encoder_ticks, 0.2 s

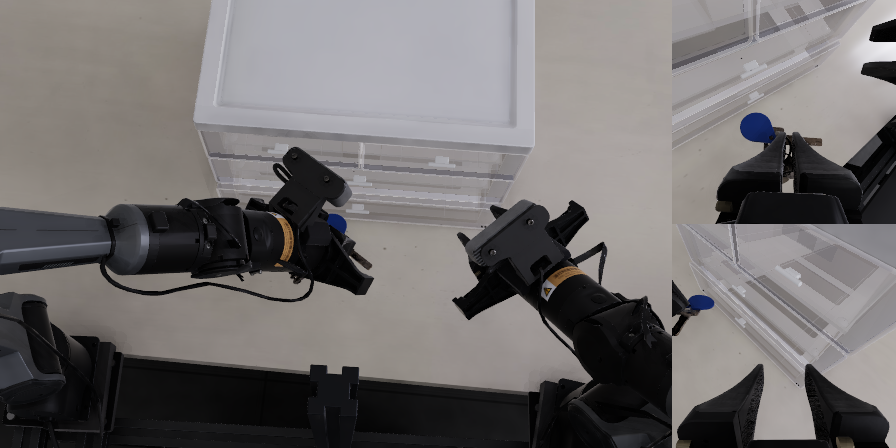R joints 46 50 -4 16 -6 -27, 184 -161 127, 65 47 -60, 68 -71 18, 40. L joints -68 85 -37 15 13 -48, 154 -6 118, 29 -49 -82, -56 -78 27, 5. Camera -131 -27 978, 34 3 -94, 9 -100 0
2571,2620,2005,2225,1979,1744,40,1270,3016,1622,2218,2190,1507,5

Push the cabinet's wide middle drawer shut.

2574,2619,2008,2214,1985,1751,40,1298,3086,1661,2310,2029,1453,0
